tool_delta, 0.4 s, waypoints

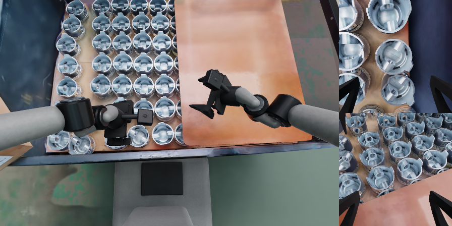R 99 593 205, -77 58 27, 33 0 94, 89. L -119 637 99, 26 96 -13, -1 -13 -99, 89. Camera 810, 2 97 23, 100 -2 0

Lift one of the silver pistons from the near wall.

R500500500 L513476505508510484500
